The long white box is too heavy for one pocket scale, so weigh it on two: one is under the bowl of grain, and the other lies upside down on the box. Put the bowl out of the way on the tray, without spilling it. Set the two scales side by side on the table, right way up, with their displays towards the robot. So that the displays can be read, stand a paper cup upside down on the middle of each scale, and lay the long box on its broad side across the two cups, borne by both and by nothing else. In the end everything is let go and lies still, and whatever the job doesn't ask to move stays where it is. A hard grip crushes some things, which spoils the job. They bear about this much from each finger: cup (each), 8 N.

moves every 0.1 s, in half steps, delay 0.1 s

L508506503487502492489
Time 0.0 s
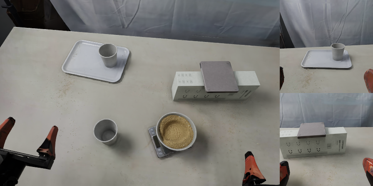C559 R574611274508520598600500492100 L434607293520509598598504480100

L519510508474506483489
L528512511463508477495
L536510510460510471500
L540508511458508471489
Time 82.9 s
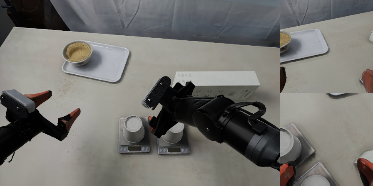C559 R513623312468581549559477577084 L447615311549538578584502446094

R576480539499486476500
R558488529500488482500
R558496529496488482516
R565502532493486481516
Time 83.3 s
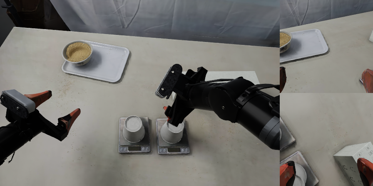C559 R524619318474583548549469581092 L447615311549538578584502446094

R576500539491482479508
R558502527492486485500
R556506527490484485500
R562510530488482485500
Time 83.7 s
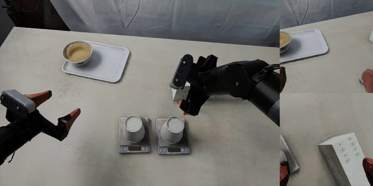C559 R534619325478587544539466586099 L447615311549538578584502446094

R573512537488480483500
R556510525488484487500
R555514523489482491500
R560516528487478492500
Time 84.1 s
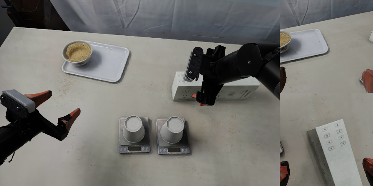C559 R544620331481590539528467590099 L447615311549538578584502446094

R569518533487476492500
R556516525489480493500
R547514518491482495500
R538512515492482497500
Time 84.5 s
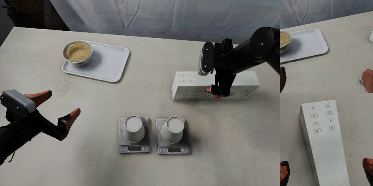C559 R554622337482593533515470594099 L447615311549538578584502446094

R534510514492484499500
R530510510494486501500
R525510505494490501500
R519508504494492501500
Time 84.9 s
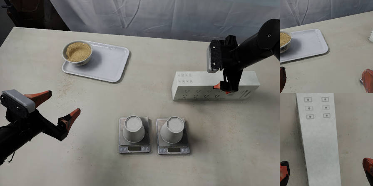C559 R559623340481593530506471595099 L447615311549538578584502446094

R516508502494492501500
R516506502494492501500
R516506502494494503500
R516506502494494503500
